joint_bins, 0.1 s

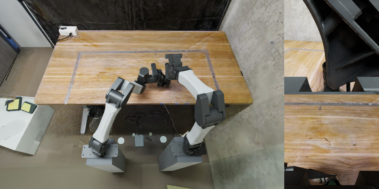R joints 13 98 74 -25 9 9, 422 -172 112, 66 -1 -75, 1 -100 2, 25. L joints -32 141 85 57 52 -2, 430 -176 62, 11 -99 1, -99 -11 2, 21. Camera -151 30 904, 49 -2 -87, -2 -100 1

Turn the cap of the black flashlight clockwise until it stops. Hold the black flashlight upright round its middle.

128 128 128 128 128 129 179 128 128 128 128 128 128 0
